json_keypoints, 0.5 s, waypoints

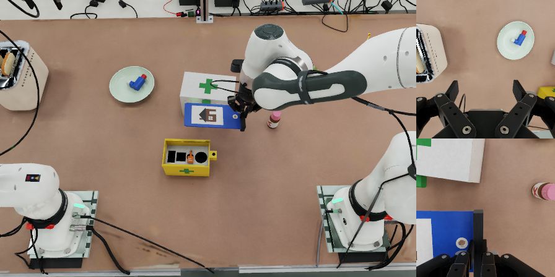R 281 -126 209, -7 7 -100, -2 -100 -7, 14. L 549 498 439, -1 -1 -100, -10 -99 1, 88. Camera -231 7 1070, 44 -1 -90, -3 -100 0
{"right": {"points": [288.5, -135.1, 328.7, 281.0, -109.1, 210.5, 280.4, -143.1, 208.0]}, "left": {"points": [550.3, 499.1, 558.5, 543.8, 443.6, 439.3, 554.9, 551.4, 437.8]}}

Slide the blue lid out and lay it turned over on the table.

{"right": {"points": [355.5, -77.5, 348.5, 340.4, -53.0, 231.6, 340.7, -72.9, 229.1]}, "left": {"points": [540.4, 480.3, 546.3, 536.1, 433.2, 431.4, 542.1, 497.0, 423.1]}}
